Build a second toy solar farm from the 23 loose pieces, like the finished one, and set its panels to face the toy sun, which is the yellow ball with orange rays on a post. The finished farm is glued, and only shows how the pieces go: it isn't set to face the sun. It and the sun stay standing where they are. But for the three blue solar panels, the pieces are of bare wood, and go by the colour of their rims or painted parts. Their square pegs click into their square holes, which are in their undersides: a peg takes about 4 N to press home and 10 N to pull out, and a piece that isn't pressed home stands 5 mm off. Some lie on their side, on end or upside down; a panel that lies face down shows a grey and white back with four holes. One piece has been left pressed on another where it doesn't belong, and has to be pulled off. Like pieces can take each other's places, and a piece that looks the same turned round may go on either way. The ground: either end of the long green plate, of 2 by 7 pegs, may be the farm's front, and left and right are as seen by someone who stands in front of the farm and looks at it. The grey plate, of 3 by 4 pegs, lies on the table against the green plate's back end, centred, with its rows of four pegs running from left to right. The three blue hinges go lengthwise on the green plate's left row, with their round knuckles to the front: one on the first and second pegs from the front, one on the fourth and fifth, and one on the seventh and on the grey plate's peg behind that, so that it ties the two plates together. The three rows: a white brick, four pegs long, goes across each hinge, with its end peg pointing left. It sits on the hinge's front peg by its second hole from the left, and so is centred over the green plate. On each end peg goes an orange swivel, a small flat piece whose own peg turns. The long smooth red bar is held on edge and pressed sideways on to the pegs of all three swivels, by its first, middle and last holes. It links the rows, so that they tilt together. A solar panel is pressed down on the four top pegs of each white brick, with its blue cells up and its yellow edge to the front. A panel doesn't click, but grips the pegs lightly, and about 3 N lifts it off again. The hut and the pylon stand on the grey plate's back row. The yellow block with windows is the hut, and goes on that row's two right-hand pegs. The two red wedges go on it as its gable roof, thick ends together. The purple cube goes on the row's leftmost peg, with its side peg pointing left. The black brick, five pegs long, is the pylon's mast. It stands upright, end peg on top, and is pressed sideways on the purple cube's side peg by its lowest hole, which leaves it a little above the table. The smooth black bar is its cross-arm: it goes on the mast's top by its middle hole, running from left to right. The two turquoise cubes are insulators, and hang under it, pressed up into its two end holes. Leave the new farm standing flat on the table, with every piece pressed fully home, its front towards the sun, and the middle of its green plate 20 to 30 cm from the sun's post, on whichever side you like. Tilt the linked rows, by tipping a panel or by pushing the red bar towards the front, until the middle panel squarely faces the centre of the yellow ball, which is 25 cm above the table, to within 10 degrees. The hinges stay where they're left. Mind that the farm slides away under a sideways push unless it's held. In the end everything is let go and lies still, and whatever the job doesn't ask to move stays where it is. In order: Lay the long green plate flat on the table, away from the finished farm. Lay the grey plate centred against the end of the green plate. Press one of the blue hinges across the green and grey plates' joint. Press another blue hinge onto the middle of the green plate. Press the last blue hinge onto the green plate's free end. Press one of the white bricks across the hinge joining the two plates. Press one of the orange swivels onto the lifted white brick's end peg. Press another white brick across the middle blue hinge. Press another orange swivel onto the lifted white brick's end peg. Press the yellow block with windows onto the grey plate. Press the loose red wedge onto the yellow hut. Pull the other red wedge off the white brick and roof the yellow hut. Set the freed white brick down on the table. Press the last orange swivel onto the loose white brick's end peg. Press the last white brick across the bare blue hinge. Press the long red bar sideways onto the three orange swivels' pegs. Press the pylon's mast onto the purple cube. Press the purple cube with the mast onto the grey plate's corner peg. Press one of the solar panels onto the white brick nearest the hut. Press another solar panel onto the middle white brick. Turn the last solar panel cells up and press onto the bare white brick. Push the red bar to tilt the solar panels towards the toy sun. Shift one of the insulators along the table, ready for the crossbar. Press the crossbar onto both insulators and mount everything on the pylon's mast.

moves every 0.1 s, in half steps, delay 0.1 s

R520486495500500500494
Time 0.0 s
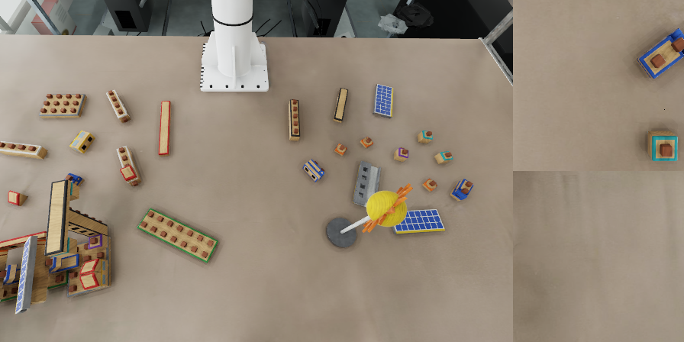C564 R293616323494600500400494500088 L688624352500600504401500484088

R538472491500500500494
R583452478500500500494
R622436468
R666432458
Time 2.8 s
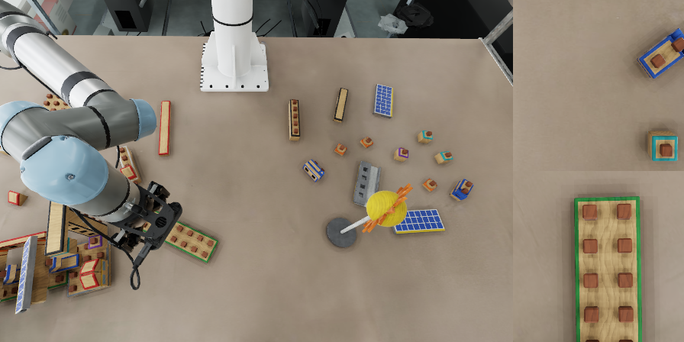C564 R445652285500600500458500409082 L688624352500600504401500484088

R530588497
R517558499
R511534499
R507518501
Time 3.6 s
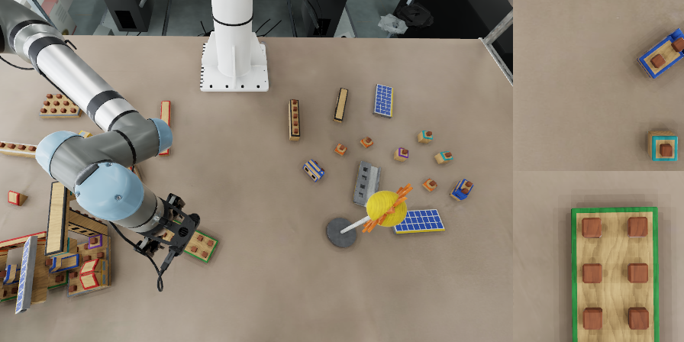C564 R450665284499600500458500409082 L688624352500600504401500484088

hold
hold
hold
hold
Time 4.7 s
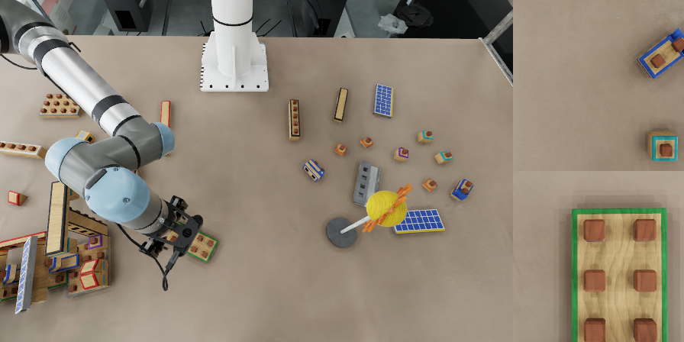C564 R451670284500600500459500409082 L688624352500600504401500484088

R500556500
R500548500
R500534500
R500522500
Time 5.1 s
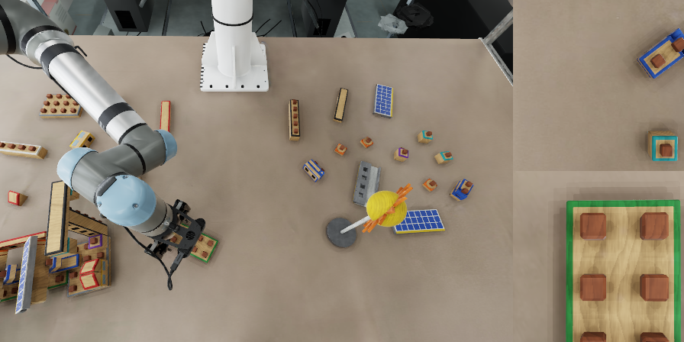C564 R451677284500600500459500409082 L688624352500600504401500484088

R500512500
R500506500
hold
hold
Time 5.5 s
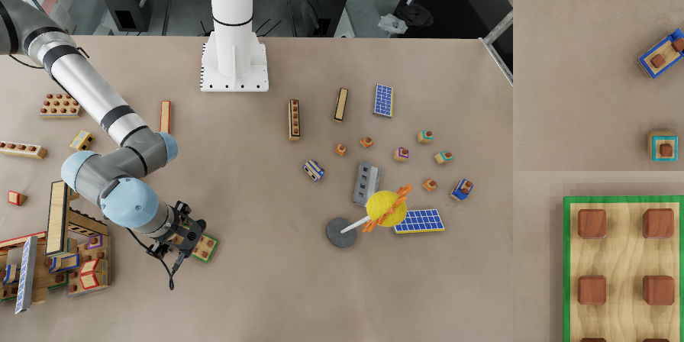C564 R451679284500600500459500409082 L688624352500600504401500484088

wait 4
R500500500
hold
hold
R498504501
R498504501
R498504501
R498506501
R498506501
R498506501
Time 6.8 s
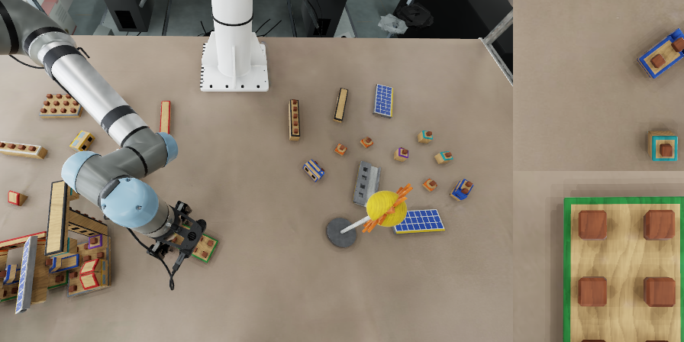C564 R451679284500600500459500409082 L688624352500600504401500484088

R498506501
R500504500
hold
R502502499
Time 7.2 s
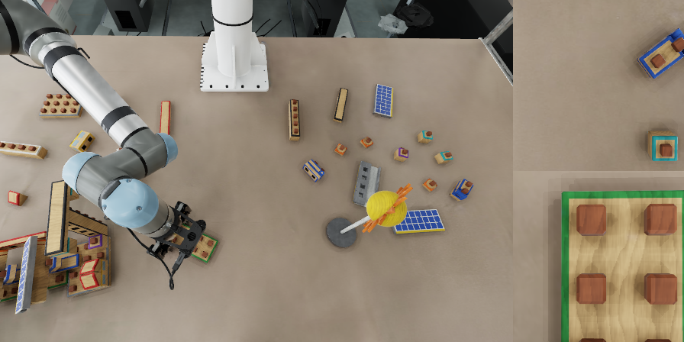C564 R451680284500600500459500409082 L688624352500600504401500484088

R500500500
hold
R498498501
R498496501
R498494501
R498494501
R498494501
R498496501
hold
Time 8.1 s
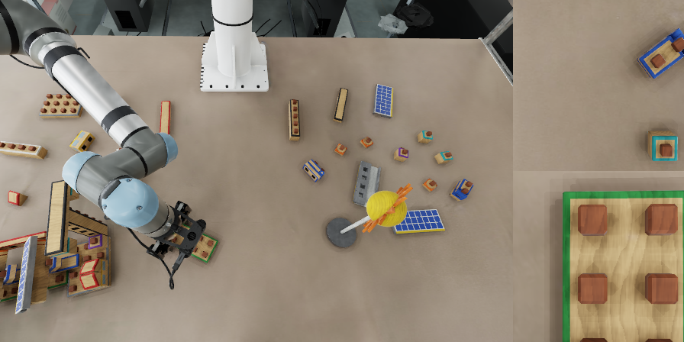C564 R451680285500600500459500409082 L688624352500600504401500484088

hold
hold
hold
hold
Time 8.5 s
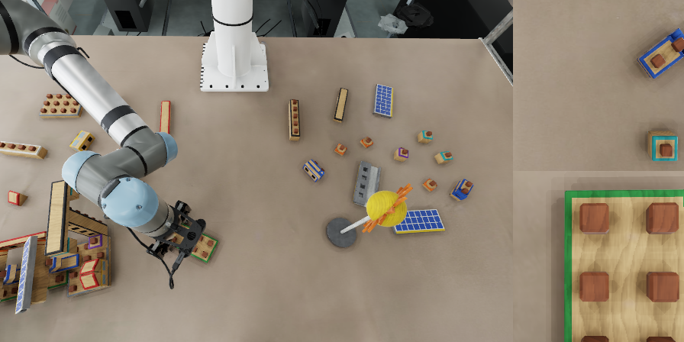C564 R451680285500600500459500409082 L688624352500600504401500484088

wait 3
R501494497
R505490496
R505490496
R505490497
R505492497
R506494499
R506496499500500500460
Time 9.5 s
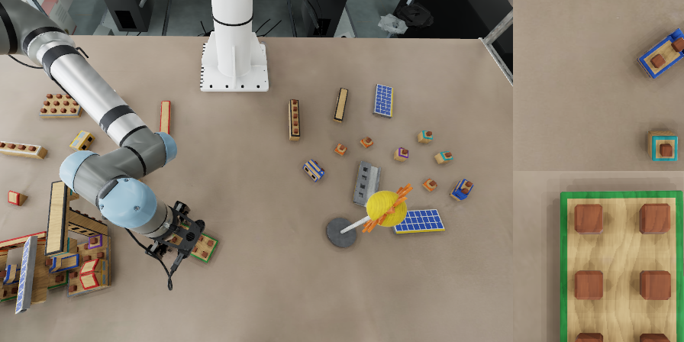C564 R450679284500600500459500409082 L688624352500600504401500484088

R504496500500500500460
R504496500500500500460
hold
R502498499500500500460
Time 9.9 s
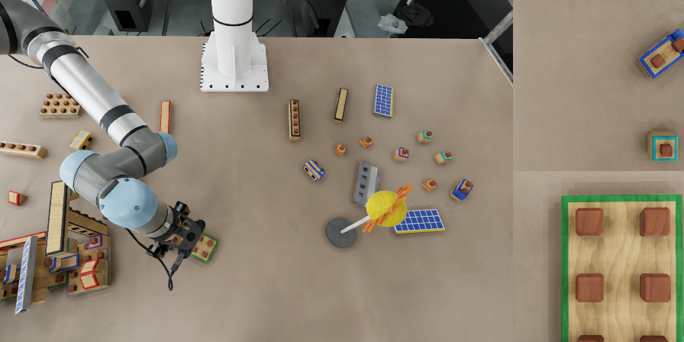C564 R451678284500600500459500409069 L688624352500600504401500484088

R502500499500500500460
R500500500500500500460
R500502500500500500460
hold
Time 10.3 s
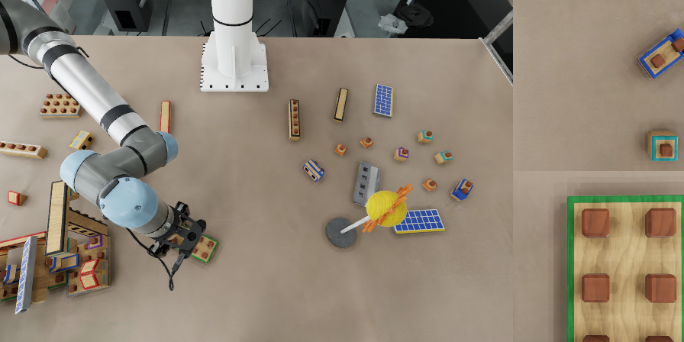C564 R451678284500600500459500409064 L688624352500600504401500484088

hold
R498482501
R498460501
R505446502
R508442503501504502490
R538452520501508502490
R567464534501514502490
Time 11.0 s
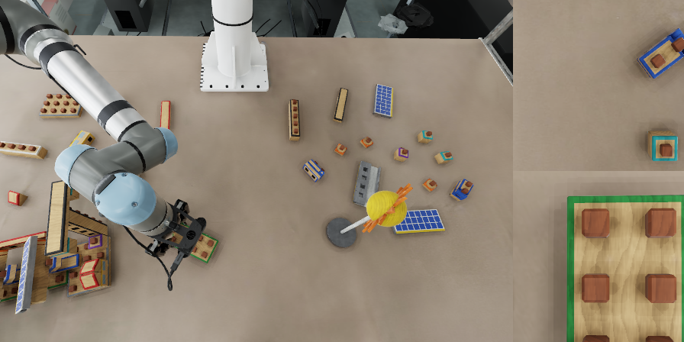C564 R452673284500600500459500409064 L688624352500600504401500484088

R611478560501518502490
R650488586501522502490
R673496608500524500490
R688500621500526500490
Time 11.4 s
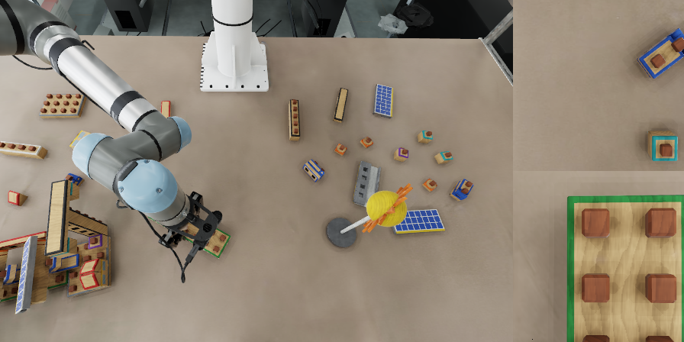C564 R463670290499600500453500412064 L688624352500600504401500484088

R694504633500528500490
R698506641500528500490
R695508644500528500490
R690510649500528500490
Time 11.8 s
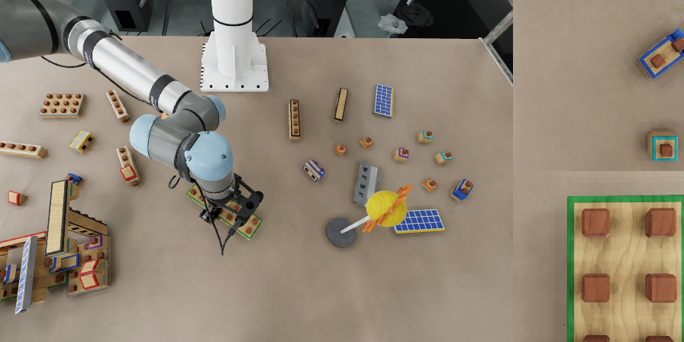C564 R486670304499600500443499418064 L688624352500600504401500484088

R674510643500526500490
R661512638499524498490
R636512623499522498490
R617514610499520498490
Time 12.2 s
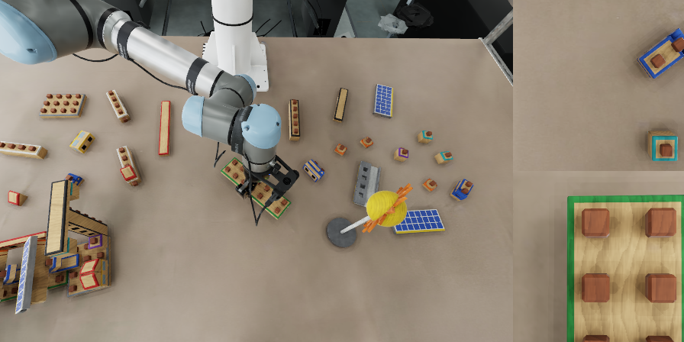C564 R507671321499600500434499425064 L688624352500600504401500484088

R586524583499516498490
R561532562502514499490
R537538540502510499490
R521542525
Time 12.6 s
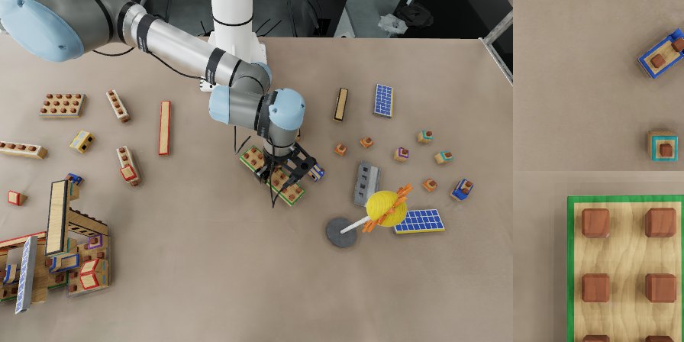C564 R518673331500600500429500430064 L688624352500600504401500484088

R511532515
R506522508
R503512507
R503506505
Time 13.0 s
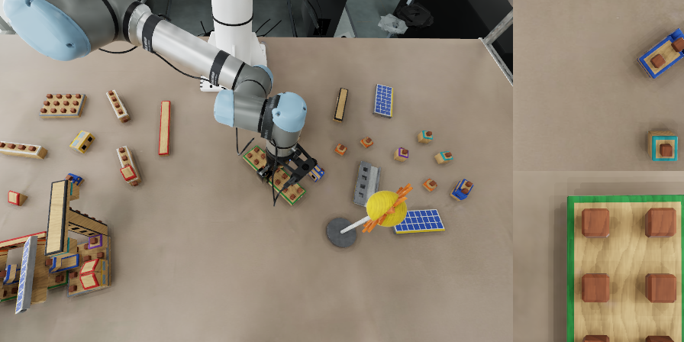C564 R520677333500600500428500431064 L688624352500600504401500484088

R503504505
hold
hold
hold
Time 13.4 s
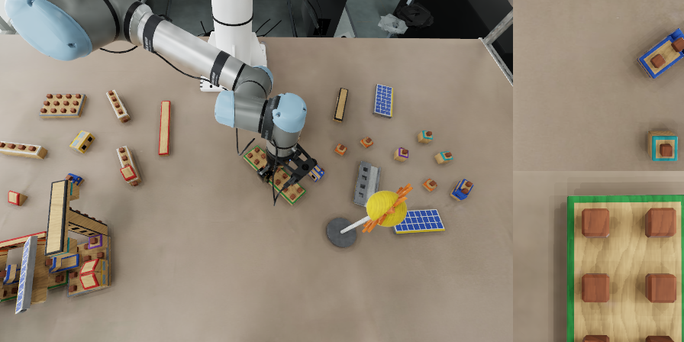C564 R520678334500600500427500431064 L688624352500600504401500484088

hold
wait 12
R499500498500500500514
R499500498500500500511
R499500498500500500511
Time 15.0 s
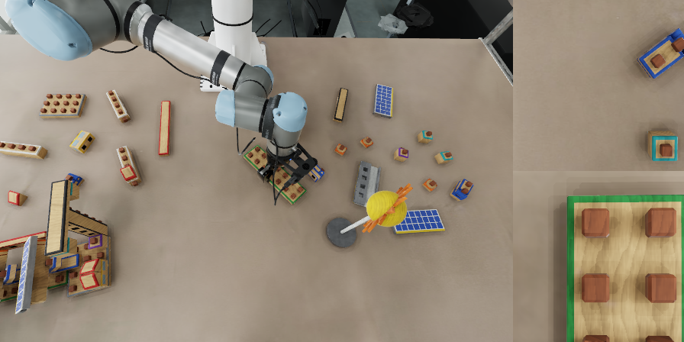C564 R520678334500600500428500431064 L688624352500600504401500484088

R499500498498500501511
R499478498498500501511
R498456501
R498436501500500500479
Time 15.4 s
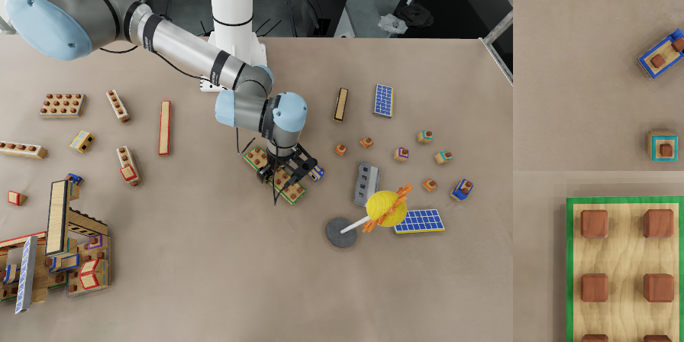C564 R520677334500600500428500431075 L688624352500600504401500484088

R496424502500502500479
R470430512500506500479
R445440524500510500490
R397448545500516500487
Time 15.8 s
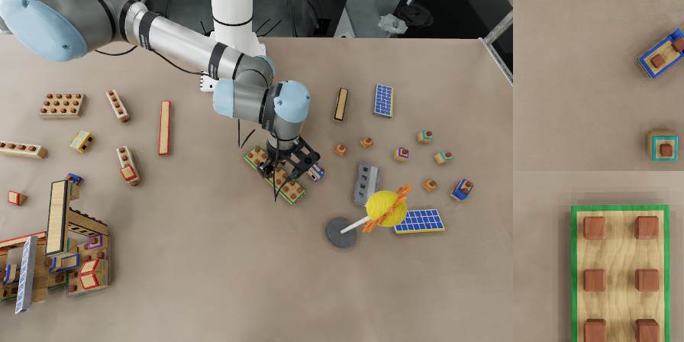C564 R519670334500600500427500432061 L688624352500600504401500484088

R359454563500520500500
R324456577500522500500
R302458588500524500500
R289460596500524500500
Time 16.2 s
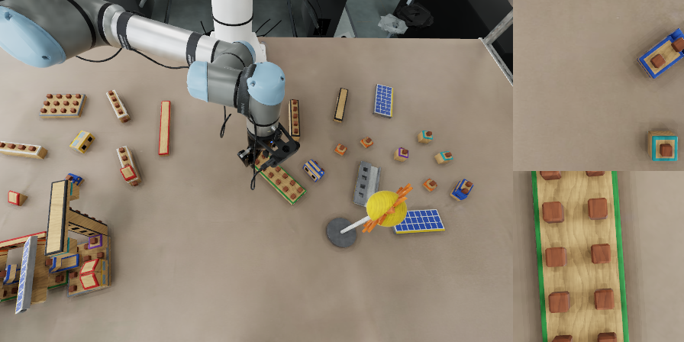C564 R504664340500600500422500437054 L688624352500600504401500484088

R282462600500524500500
R280464601500522500500
R278466601500522500500
R278466601500522500500
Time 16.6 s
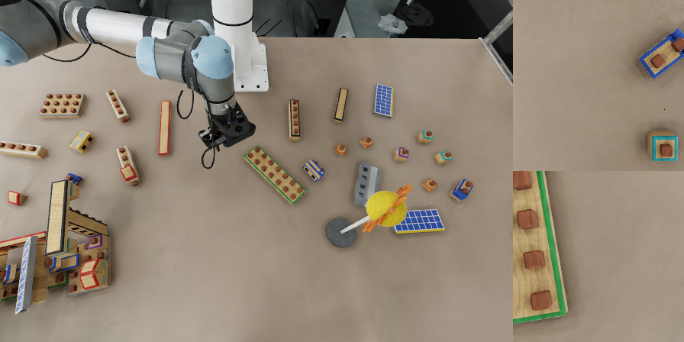C564 R478660351500600500416500445054 L688624352500600504401500484088

R278466601502522499500
R277468600502522499500
R277468600502522499500
R279468599500522500500
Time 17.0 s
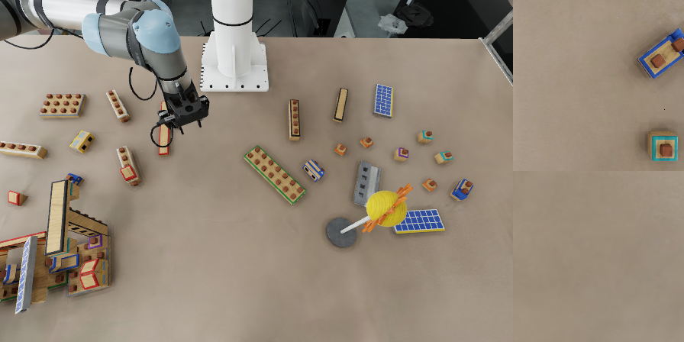C564 R451657363500600500412500453054 L688624352500600504401500484088

R279468599500522500500
R279468599500522500500
R279470599500522500500
R279470599499522498500
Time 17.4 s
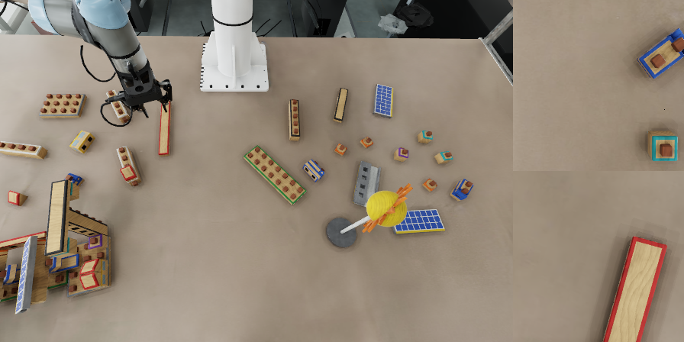C564 R424654374499600500408500462054 L688624352500600504401500484088

R279470599499520498500
R279472599499522498500
R280472596500522500500
R280472596500522500500
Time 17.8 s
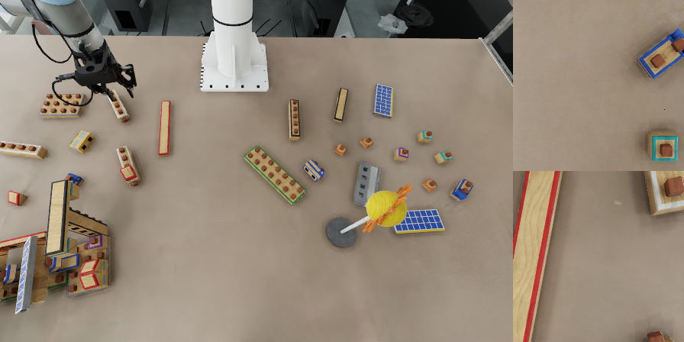C564 R397651386500600500405500470054 L688624352500600504401500484088

R279472594500522500500
R281474593500522500500
R280476592500522500500
R294478585502522499500
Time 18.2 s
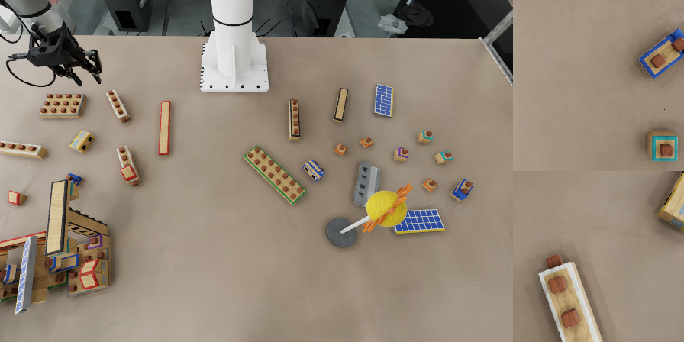C564 R370648397500600500402500479054 L688624352500600504401500484088

R306482577502522499500
R333486564502520499500
R355490554500518500500
R389496537500516500500
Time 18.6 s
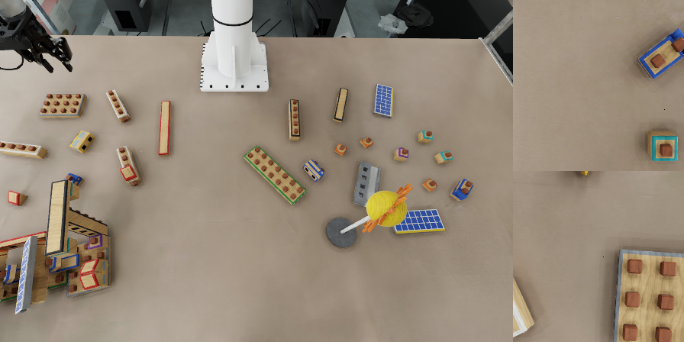C564 R347647407500600500401500488054 L688624352500600504401500484088

R416502524500514500500
R447502514500512500500
R468502507500508500500
R484502503
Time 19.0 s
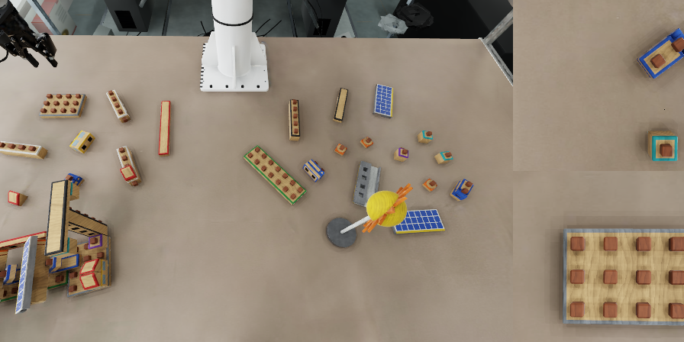C564 R336647410500600500400500494054 L688624352500600504401500484088

R492500502
hold
hold
hold
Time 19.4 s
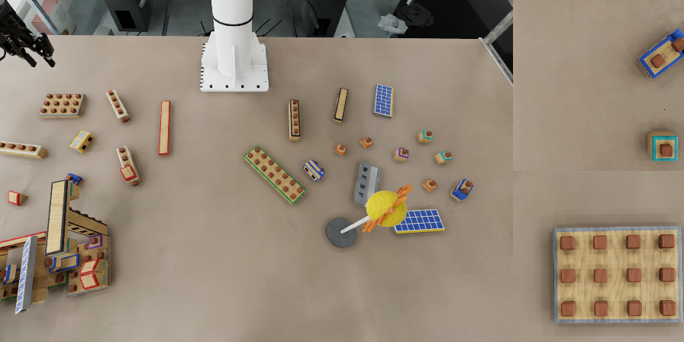C564 R334647411500600500400500495054 L688624352500600504401500484088

hold
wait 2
R497522488
R491542477501498502500
R494574450
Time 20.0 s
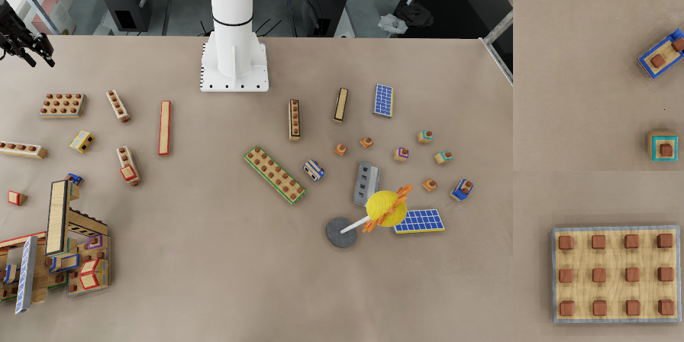C564 R334647410500600500400500496054 L688624352500600504401500484088

R497598424
R506604411
R516602404499498498500
R518594421
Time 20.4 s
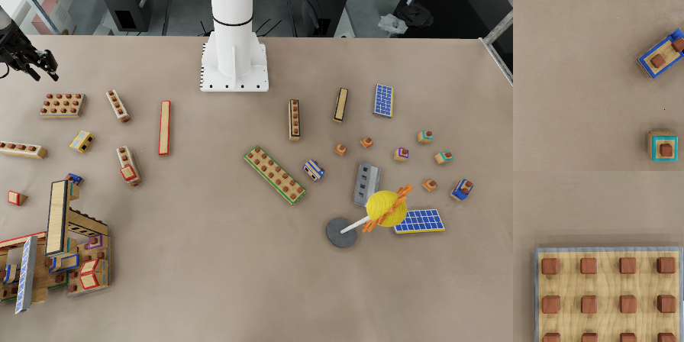C564 R333658404499600500400499495054 L688624352500600504401500484088

R516590441
R511578464
R508566480
R506546490
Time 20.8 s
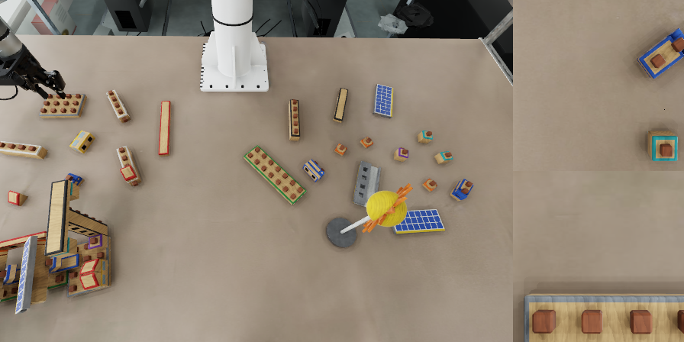C564 R334668396499600500400499494054 L688624352500600504401500484088

R506530495
R505516497
R504508498
R504504498
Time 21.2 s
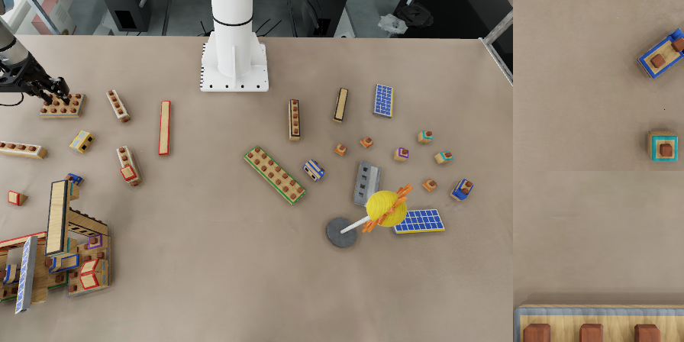C564 R334673395499600500400499494054 L688624352500600504401500484088

R504502498
R504502498
hold
R502500499500500500460
R500498500500500500460
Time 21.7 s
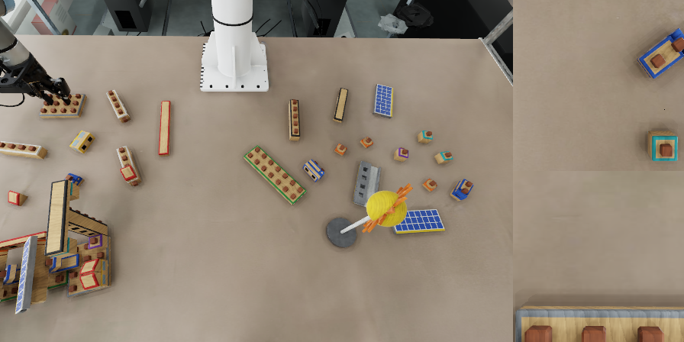C564 R335673395500600500400500494054 L688624352500600504401500484088

R500498500500500500460
hold
R500498500500500500460
R500498500500500500460
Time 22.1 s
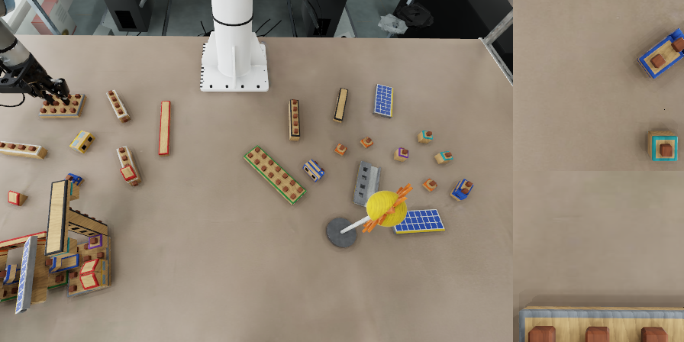C564 R335673395500600500400500494046 L688624352500600504401500484088

R500476500500500500460 L495516485500516500462
R498452501 L491532467498532501462
R511426499500496500490 L482560440496564502462
R524408495500492500490 L476580418496592502490
